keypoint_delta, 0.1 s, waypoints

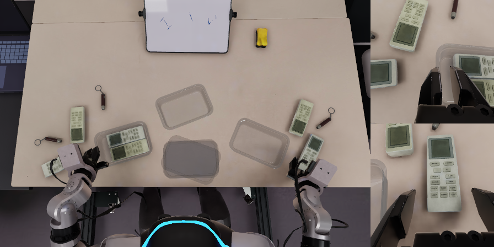R 359 814 40, 36 68 64, 87 1 -50, 69. L -295 776 83, -7 71 71, 95 -18 27, 14. Camera 846, -2 98 21, 100 2 0

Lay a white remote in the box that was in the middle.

R505510506495500502504500499 L500500500504500500495501498
